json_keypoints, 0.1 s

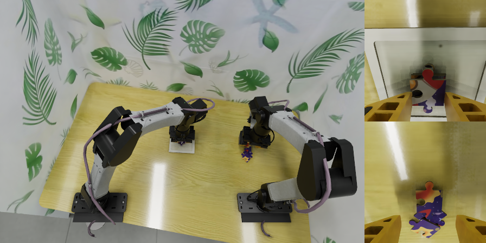R 226 -283 43, -1 -1 -100, -17 -98 1, 49. L 251 4 24, -1 1 -100, -6 -100 -1, 29. Camera -91 11 844, 47 -1 -88, 0 -100 1
{"right": {"points": [227.8, -282.3, 163.3, 232.4, -248.9, 43.1, 220.4, -317.0, 43.6]}, "left": {"points": [252.3, 2.1, 143.5, 249.5, -20.6, 23.2, 252.2, 28.2, 23.9]}}

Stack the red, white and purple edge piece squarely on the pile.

{"right": {"points": [227.9, -282.1, 163.5, 232.5, -248.6, 43.3, 220.5, -317.0, 43.8]}, "left": {"points": [251.3, 2.2, 145.4, 249.5, -18.8, 25.1, 252.1, 26.4, 25.7]}}
